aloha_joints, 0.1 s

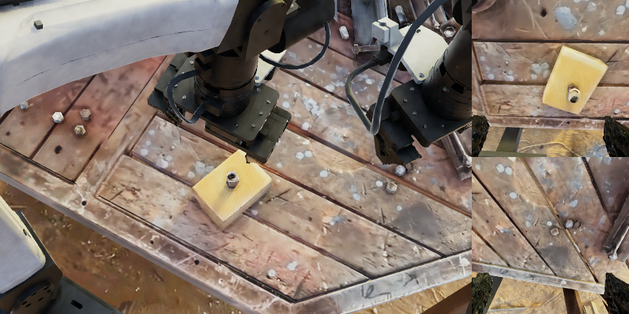R joints 24 120 113 -83 0 -36, 362 -64 145, -1 -1 -100, 87 -50 -1, 93. L joints -22 92 71 -71 0 -25, 252 133 122, -3 2 -100, 5 -100 -2, 93. Camera 1 3 696, 38 16 -91, 51 -86 7
[-0.377, 1.602, 1.240, -1.239, -0.007, -0.431, 0.99, 0.421, 2.091, 1.965, -1.453, 0.008, -0.631, 0.99]

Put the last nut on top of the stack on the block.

[-0.347, 1.555, 1.276, -1.298, -0.002, -0.365, 1.00, 0.421, 2.091, 1.965, -1.453, 0.008, -0.631, 1.00]
